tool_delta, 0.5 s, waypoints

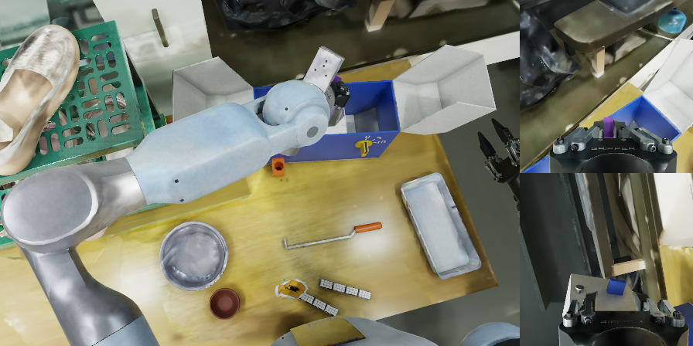R 508 945 370, -32 14 94, -16 97 -20, 50. L 156 836 434, 35 74 57, 85 0 -53, 14. Camera 1178, 0 96 27, 100 0 0

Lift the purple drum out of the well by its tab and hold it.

R500501500500500500501 L535500460500501500486
